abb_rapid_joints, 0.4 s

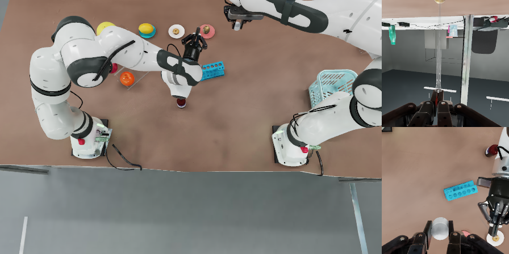R joints 42 -10 -1 -114 1 103 -139, 373 -184 395, 1 1 -100, -2 100 1, 28. L joints -64 30 -4 -120 125 102 24, 464 -26 235, 98 -21 7, 21 98 -3, 4. Camera -280 -21 1177, 26 1 -96, 4 -100 0
T_ROB_R: MoveAbsJ [41.9,-10.2,-0.6,-113.8,0.9,103.4,-139.5], vmax, fine, tool0;
T_ROB_R: g_MoveTo 27.5;
T_ROB_L: MoveAbsJ [-64.0,30.0,-4.2,-119.9,125.1,102.3,24.1], vmax, fine, tool0;
T_ROB_L: g_MoveTo 4.5;

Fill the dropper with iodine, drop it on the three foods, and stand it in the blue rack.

T_ROB_R: g_MoveTo 0.4;
T_ROB_L: MoveAbsJ [-59.6,34.3,-0.8,-113.3,136.7,110.3,20.0], vmax, fine, tool0;
T_ROB_L: g_MoveTo 0.0;
